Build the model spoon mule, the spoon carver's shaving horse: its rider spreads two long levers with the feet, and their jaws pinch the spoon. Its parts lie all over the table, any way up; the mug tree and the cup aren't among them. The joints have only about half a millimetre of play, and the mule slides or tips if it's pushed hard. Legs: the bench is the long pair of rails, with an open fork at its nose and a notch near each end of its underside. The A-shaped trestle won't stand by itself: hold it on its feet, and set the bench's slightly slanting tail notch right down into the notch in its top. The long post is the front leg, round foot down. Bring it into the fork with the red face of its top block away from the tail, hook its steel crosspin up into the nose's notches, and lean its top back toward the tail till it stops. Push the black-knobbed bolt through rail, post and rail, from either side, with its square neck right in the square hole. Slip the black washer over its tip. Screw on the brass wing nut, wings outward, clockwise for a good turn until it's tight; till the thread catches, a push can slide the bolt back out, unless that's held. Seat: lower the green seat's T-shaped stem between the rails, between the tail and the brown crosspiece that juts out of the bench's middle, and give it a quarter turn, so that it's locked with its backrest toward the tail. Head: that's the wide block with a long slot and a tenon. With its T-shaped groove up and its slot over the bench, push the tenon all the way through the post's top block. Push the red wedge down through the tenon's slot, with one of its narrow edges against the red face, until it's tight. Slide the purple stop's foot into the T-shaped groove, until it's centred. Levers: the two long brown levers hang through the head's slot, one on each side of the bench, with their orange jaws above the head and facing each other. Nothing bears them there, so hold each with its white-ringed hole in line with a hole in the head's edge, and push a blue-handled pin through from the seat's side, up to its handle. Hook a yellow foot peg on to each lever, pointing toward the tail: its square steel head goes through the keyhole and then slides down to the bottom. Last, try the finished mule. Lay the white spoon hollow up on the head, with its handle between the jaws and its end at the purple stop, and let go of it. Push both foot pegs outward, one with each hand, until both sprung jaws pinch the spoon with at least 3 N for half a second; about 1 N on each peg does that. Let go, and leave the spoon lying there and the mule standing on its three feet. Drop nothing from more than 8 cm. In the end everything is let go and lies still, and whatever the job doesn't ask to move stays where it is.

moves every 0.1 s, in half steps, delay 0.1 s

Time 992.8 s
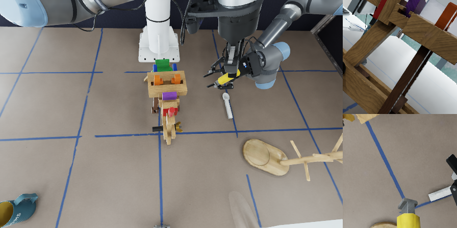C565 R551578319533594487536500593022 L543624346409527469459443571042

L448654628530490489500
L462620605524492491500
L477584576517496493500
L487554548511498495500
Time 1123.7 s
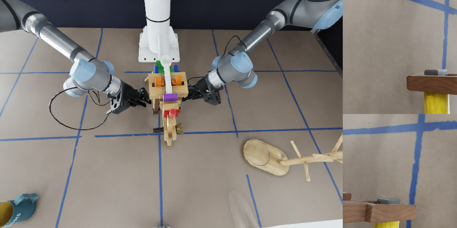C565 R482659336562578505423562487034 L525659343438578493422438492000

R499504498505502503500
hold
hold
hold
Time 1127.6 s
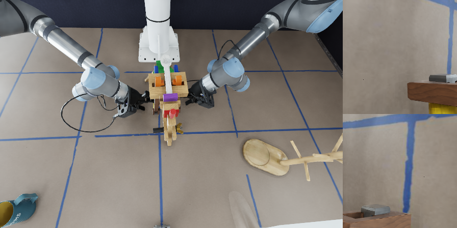C565 R487666336561579507422561491087 L520666342438578493422438492088

R503518503 L499522502
R492512500 L512516505501500498500
R481506499501500502500 L521510506501500496500
R473502500499500504500 L527506507502500493500
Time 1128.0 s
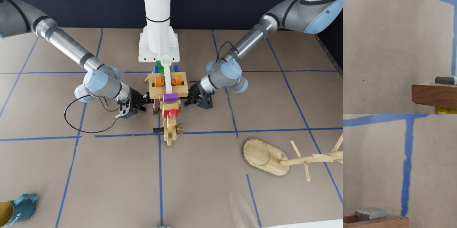C565 R488668336561579507422561491087 L519668342438578493422438492088

R466500498500500506500 L535504506502500491500
R465496494498500509500 L537500506502500491500
R463494494498500509500 L541498504502500491500
R463494494498500509500 L541496504502500491500
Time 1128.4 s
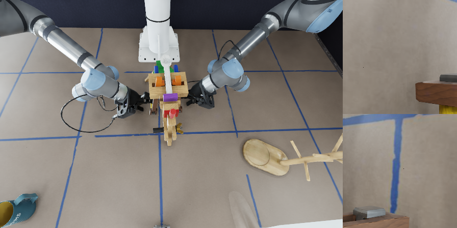C565 R485669336559580507420560491087 L522668343441580493420440491088

R463494494498500509500 L539496505502500491500
R472494496500500506500 L532496503502500493500
R474494495500500506500 L530496502500500494500
R475494495500500506500 L528496502500500494500
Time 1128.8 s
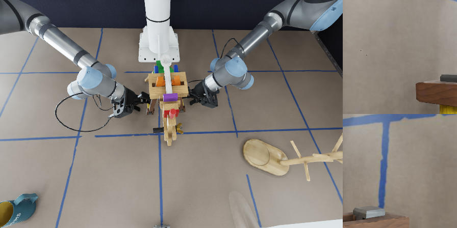C565 R481668336557582506418557491087 L526667344443582494418443491088

R476494497500500506500 L526496503500500494500
R476494497500500506500 L526496503500500494500
R478494496 L526498503
R478494496 L524498503501500496500
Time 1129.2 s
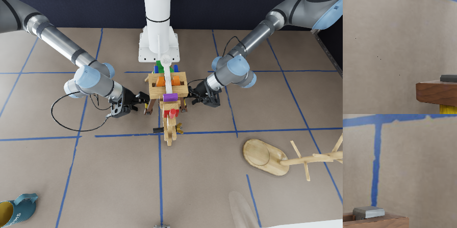C565 R478667335555584506417555491087 L529667344445583494417445491088

R480494497499500504500 L521498502
R482494497 L521498502501500496500
R484496496 L520498503
R484496496499500504500 L517498501501500496500
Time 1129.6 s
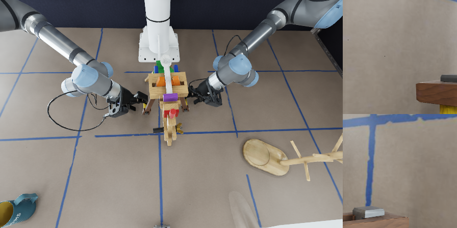C565 R476667335553584506416554491087 L531666344446584494416446491088

R487496498 L517498501
R487496498 L515498502
R489496497 L515500502501500496500
R489496497 L513500502
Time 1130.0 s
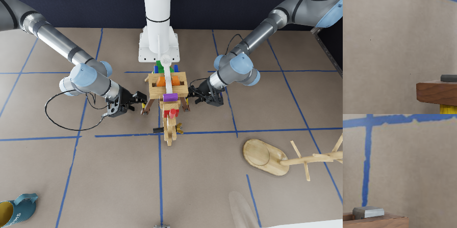C565 R474666335552585506415553490087 L533665344447585494416447491088

R491498497499500502500 L513500500
R491498497 L513500500
R491498498 L513500500
R491498497499500504500 L513500500
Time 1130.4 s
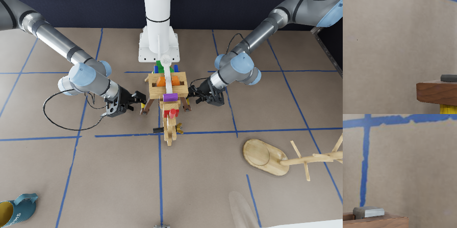C565 R473666335552585506415552490087 L534665344448585494415448491088

R491498497 L513500502501500498500
R489498497 L513500502
R489498497 L513500502
R489496497 L513500500501500496500
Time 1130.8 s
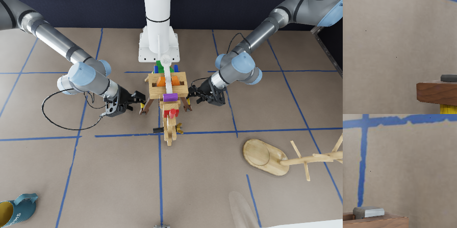C565 R472665334551586506415551490087 L535665344449586494415448491088

R491498498 L513500500
R493498498 L511500501
R495498497 L509502502
R496500499 L506502500
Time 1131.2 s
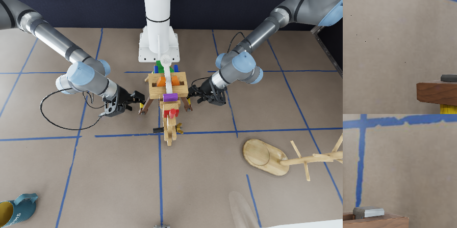C565 R472665334550586506414551490087 L535665344450586495414449491088

L506502500
L504502501
L504502501
L504502501
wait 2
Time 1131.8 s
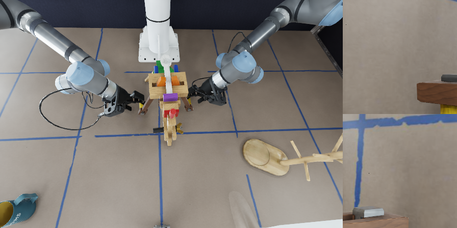C565 R471665334550586506414550490087 L536664344450587495414450491088

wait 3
R498500499501500502500
R498498499 L502500499
R496498499 L504498501
R496496499 L504498501
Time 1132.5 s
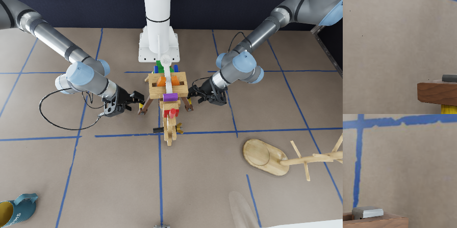C565 R471665334550587506414550490087 L536665344450587495414450491088

R498496499
hold
hold
hold
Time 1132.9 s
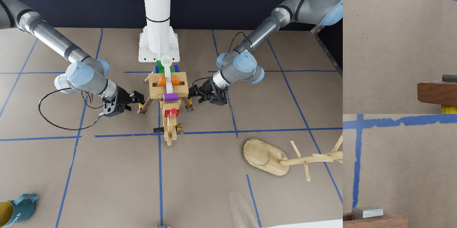C565 R470665334549587506414550490087 L537664344450587495414450491088

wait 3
R511504503499500498500 L487504498
R522508504501502496500 L476510497499500504500
R526510505 L474510497
R535512506500500494500 L466512498500500506500
R540514507502500491500 L460514499500500508500
R542514508501500489500 L456514500499500511500
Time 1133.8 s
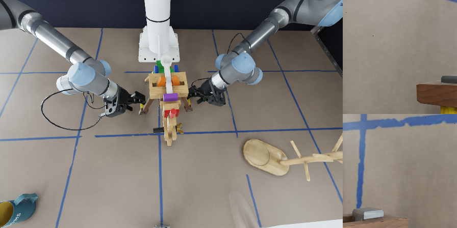C565 R473666334551586506415551491087 L535665344449586494415449491088

R545514510501500489500 L454514499499500511500
R547514509501500489500 L452514500499500511500
R549512510501500489500 L452512500499500511500
R549512510501500489500 L451512498499500511500
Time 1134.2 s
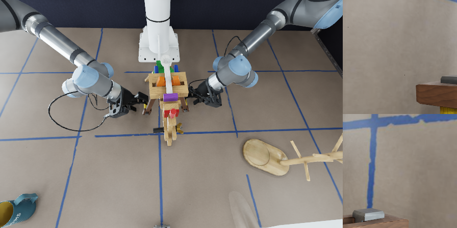C565 R477667335554584506417555491087 L530667343445584494417445491088

R549510510501500489500 L449510498499500511500
R549508510501500489500 L449508498499500511500
R549508510501500489500 L449508498499500511500
R551506510501498489500 L449506498499500511500
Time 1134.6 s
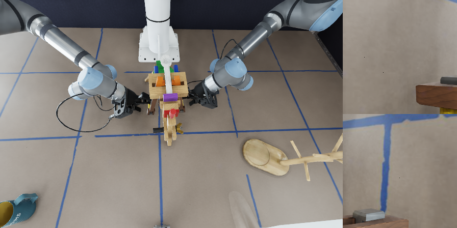C565 R483668335558581506419558491087 L525668343442581493419441491088

R551506510503498489500 L449506498499500511500
R536498508502498491500 L465498500500500508500
R519490507502500493500 L480490502500500506500
R501480504 L497480505
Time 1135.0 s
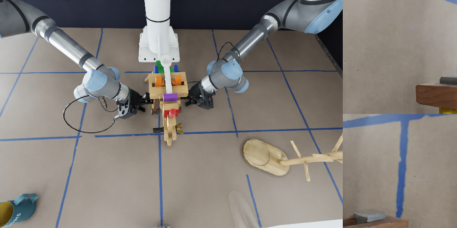C565 R487669336561579507422561491087 L520668342439579493422438492088

R488474503 L510474505
R480466502 L518466505
R474464497 L526464503
R479470500 L521470502
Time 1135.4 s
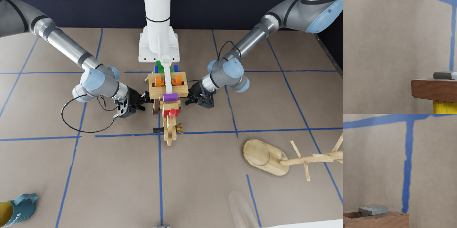C565 R487666336562578507422563492087 L520666343438578493423437492088

R481468499 L521470502
R481468499 L521468502
R485474500 L515474502
R485470500 L515470502
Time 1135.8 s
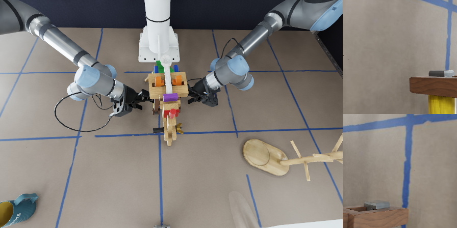C565 R484662336562578507422563492087 L523662343438578493423437492088

R487466500 L513466502
R490472501 L509472502
R490466501 L511468501
R490464501 L511464501
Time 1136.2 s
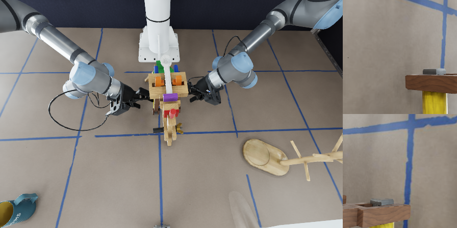C565 R482659336562578507422563492087 L525658343438578493423437492088

R492470500 L509470502
R492468500 L511466501
R489464499 L511464501
R492470500 L509470502
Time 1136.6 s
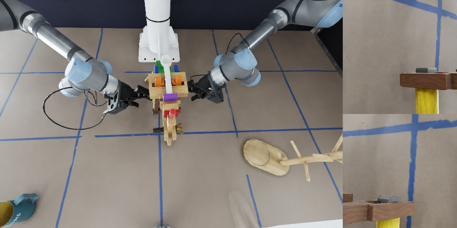C565 R481655335562578507422563492087 L526655344438578493423437492088

R492468500 L509470502
R492468500 L509468502
R492470500 L509470502
R492472500 L509472502
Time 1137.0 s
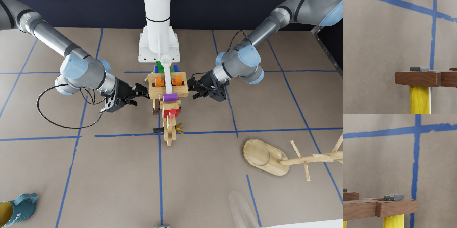C565 R479651335562578507422563492087 L528651344438578493423437492088

R494480500 L506478500
R496486501 L504486501
R500492500 L502492499
R501496502 L500496500
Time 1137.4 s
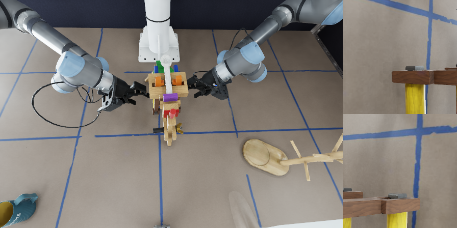C565 R478649335562578507422563492087 L529648344438578493423437492088

hold
hold
hold
hold
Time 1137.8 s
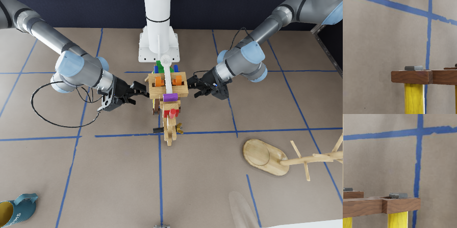C565 R478648335562578507423563492087 L529648344438578493423437492088

hold
hold
hold
hold
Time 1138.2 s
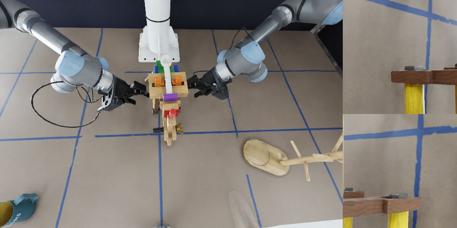C565 R478648335562578507423563492087 L529648344438578493423437492088

hold
hold
hold
hold
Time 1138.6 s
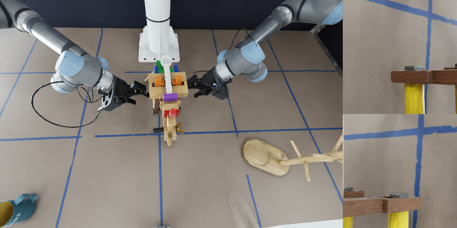C565 R479648335562578507423563492087 L529648344438578493423437492088

done
